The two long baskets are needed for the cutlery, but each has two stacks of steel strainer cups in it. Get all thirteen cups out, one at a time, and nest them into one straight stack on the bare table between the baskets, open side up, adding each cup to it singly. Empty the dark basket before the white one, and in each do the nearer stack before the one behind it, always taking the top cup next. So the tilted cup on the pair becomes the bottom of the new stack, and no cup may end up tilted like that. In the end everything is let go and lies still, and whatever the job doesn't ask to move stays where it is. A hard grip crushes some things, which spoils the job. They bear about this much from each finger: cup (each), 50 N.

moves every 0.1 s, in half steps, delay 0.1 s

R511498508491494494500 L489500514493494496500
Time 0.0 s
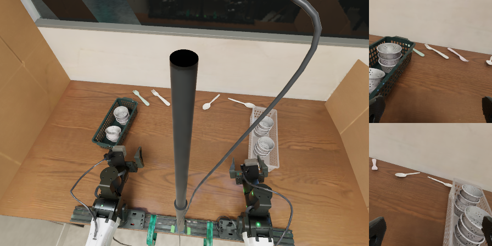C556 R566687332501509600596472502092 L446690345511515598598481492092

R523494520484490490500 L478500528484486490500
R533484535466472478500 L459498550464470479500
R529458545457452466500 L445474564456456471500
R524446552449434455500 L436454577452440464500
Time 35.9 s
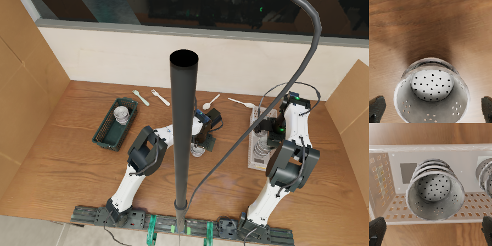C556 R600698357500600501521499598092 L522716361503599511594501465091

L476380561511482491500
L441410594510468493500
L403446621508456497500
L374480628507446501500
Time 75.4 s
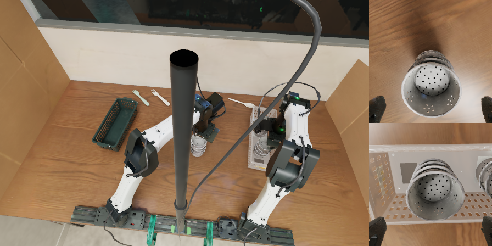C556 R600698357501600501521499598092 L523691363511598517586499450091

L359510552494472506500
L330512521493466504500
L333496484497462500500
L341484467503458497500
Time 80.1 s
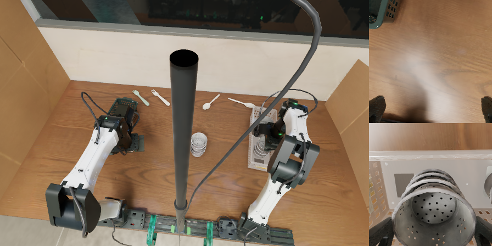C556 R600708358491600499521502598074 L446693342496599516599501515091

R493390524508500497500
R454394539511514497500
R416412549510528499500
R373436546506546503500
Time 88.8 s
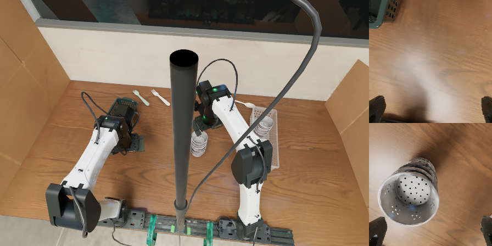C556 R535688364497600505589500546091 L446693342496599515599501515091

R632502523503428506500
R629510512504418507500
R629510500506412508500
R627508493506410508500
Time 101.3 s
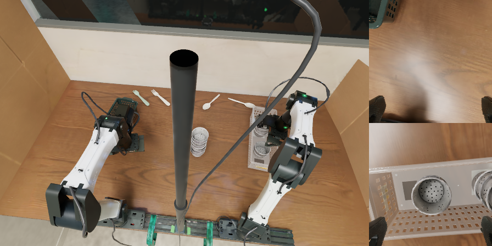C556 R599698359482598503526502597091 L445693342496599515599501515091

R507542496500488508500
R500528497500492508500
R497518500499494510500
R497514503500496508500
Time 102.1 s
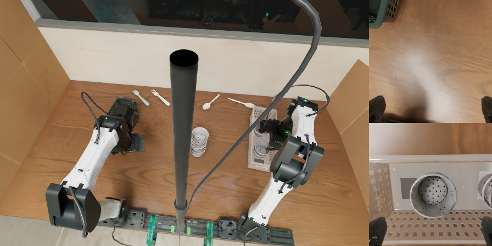C556 R600703358479598502521503598091 L445693342496599515599501515091

hold
hold
hold
hold
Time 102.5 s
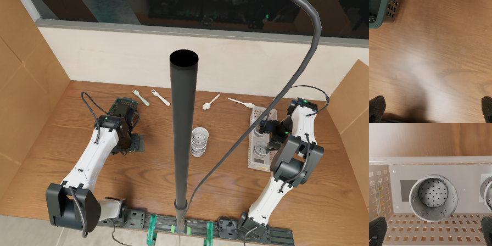C556 R600704358477597502521503598091 L445693342496599515599501515091

hold
R501512501
R501526501
R500552497
R496572490
R494578489
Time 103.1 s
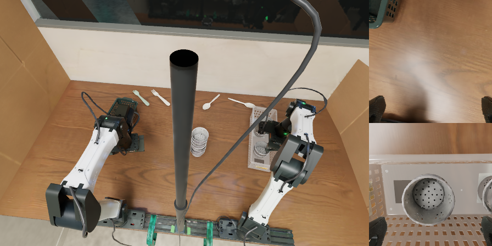C556 R600710359479598504521500598091 L445693342496599515599501515091

R494578486494500503500
R494564486494500503500
R493550487
R496528490496500501495
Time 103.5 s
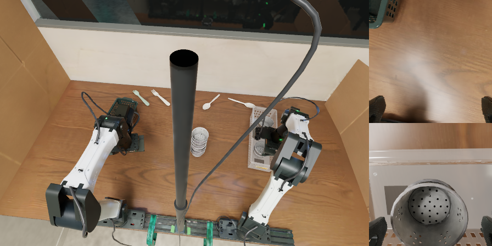C556 R600720359478597503521501598091 L445693342496599515599501515091

R496516490497500500495
R496510493497500500492
R496508493497500500492
R496506493497500500492
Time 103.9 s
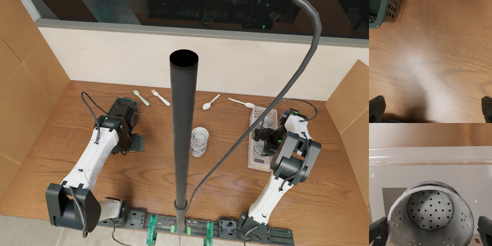C556 R600721359478597503521502598081 L445693342496599515599501515091

R496506493497500500492
R497506494497500500492
R499504496500500500492
R499504496500500500495
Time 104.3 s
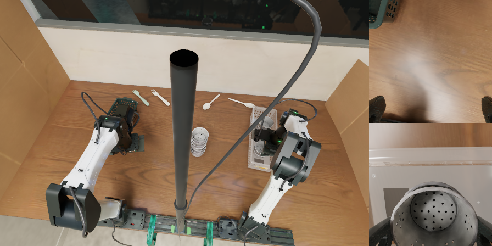C556 R600722358477597502521502598074 L445693342496599515599501515091

R499504496499500501495
R499504496497500500506
R499504496
R503474508504500499500
R507444518510500496500
R509406523510500496500
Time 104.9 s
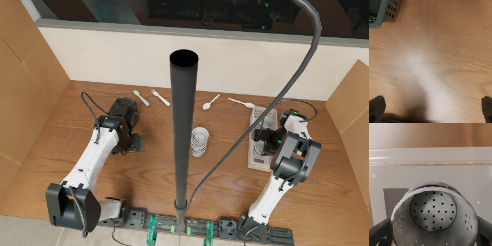C556 R600721358477597502521503598074 L445693342496599515599501515091

R510372524511500494500
R492348537516508493500
R469338540517514494500
R431350544516528496500
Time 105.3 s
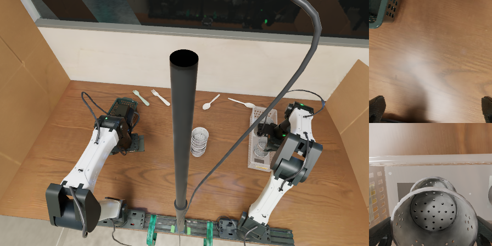C556 R599706359476597500523506597074 L445693342496599515599501515091

R397366550517540497500
R372388542514554503500
R364402532510566507500
R363406522510574510500
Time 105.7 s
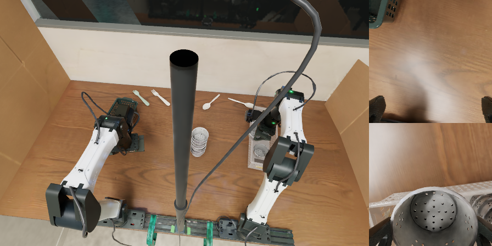C556 R580692365479597506539503592074 L445693342496599515599501515091

R361410512510578510500
R360414502509580511500
R361416495507582510500
R367424487507578507500
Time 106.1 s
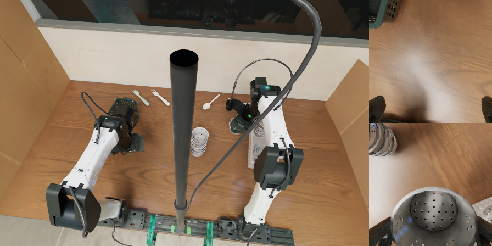C556 R555683367479596516566502575074 L445693342496599515599501515091

R373428481509576506500
R381438473510564504500
R387448467511556503500
R411472471510542501500
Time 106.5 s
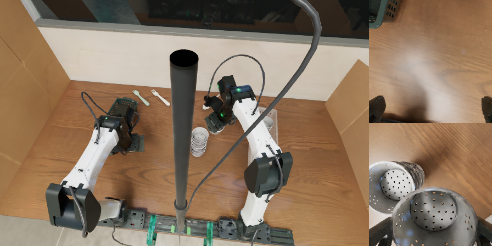C556 R532679362483596520583504556074 L445693342496599515599501515091

R433496474507530499500
R465504482506522497500
R483502489506518497500
R493486496510512499500
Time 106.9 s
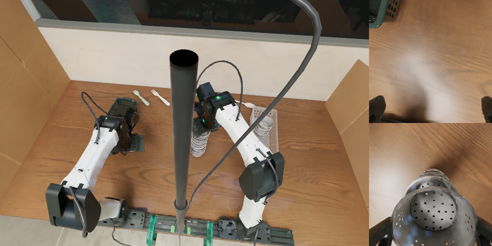C556 R522684358486597519588503548074 L445693342496599515599501515091

R500476500511508500500
R501468501511506500500
R501466501511504500500
R501464501511504500500
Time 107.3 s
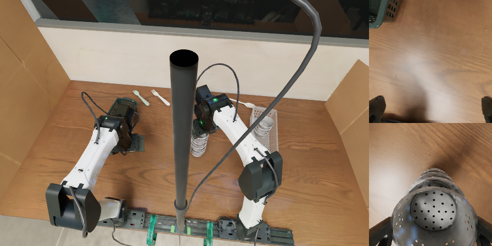C556 R522685358487597519589503546074 L445693342496599515599501515091

R501464501511502500500
R501466501510502501500
R500472503509502503500
R500480503506500503500
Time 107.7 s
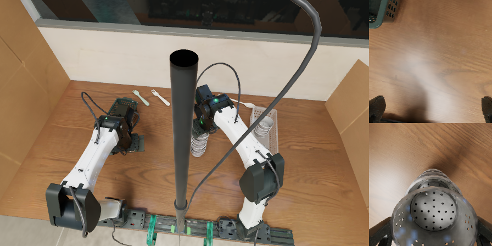C556 R522682358487597523589501545074 L445693342496599515599501515091

R497488503
R497492503
R499496501
hold
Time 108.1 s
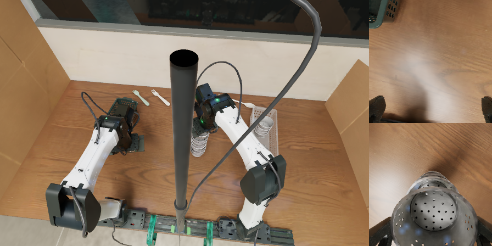C556 R522681358487596524589501545074 L445693342496599515599501515091

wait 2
R500506500499500499500
R500512500496500499500
R499516501494500497500
R499522501493500496500
R497528503491500497500
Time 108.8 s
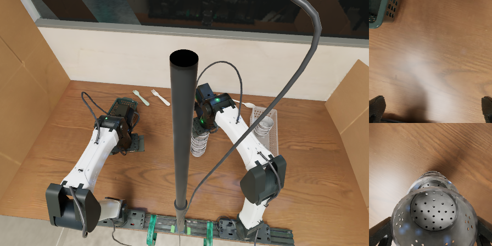C556 R522680358487596524589501545074 L445693342496599515599501515091

R497532506490500496500
R497538506490500496500
R497542506489500494500
R497544506489500494500
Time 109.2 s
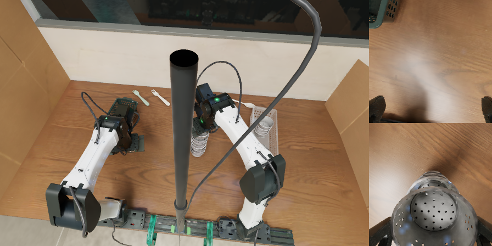C556 R522681358487596523589501545074 L445693342496599515599501515091

R497546506489500494500
R497548506487500493500
R497546506489500494500
R497548506487500493500
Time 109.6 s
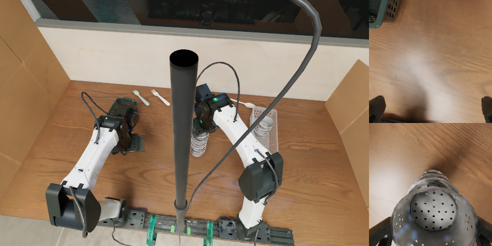C556 R522684359488597521589501545074 L445693342496599515599501515091

R499548504487500493500
R499546504489500494500
R499546504489500494500
R499546504489500494500
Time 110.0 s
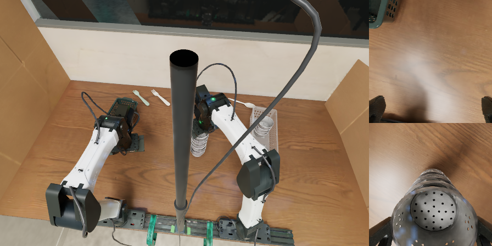C556 R521686359489598519589501545074 L445693342496599515599501515091

R499548504487500493500
R499550504486500494500
R499552504486500494500
R499556501484500493500
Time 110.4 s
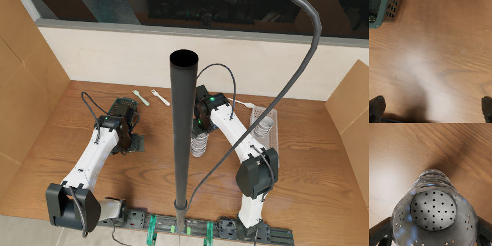C556 R521687360490598518589501545074 L445693342496599515599501515091

R500500500500500500500
hold
hold
hold
R500502500500500500518
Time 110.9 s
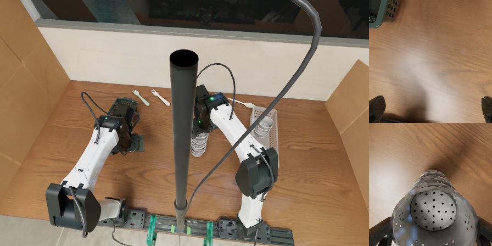C556 R521687360490598518589501545074 L445693342496599515599501515091

R500502500500500500518
R500502500500500500510
hold
R500490500
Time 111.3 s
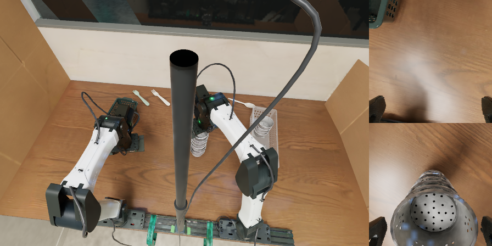C556 R521687360490598518589501545091 L445693342496599515599501515091

R500476500
R507446504
R513426513
R554450534501488501500
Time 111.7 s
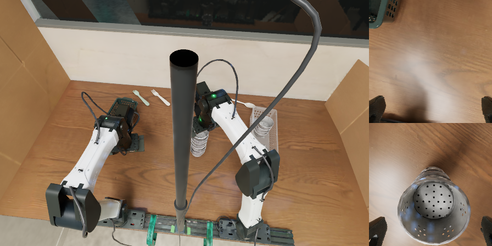C556 R522677358489598519589501545091 L445693342496599515599501515091

R592488554499476501500
R632532554493460499500
R636550544493446501500
R632562526494430503500
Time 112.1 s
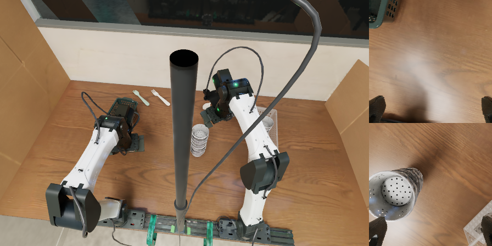C556 R542672366488597521585499552091 L445693342496599515599501515091

R627576513494422506500
R624580502496416507500
R624580496497414509500
R623582486499414510500
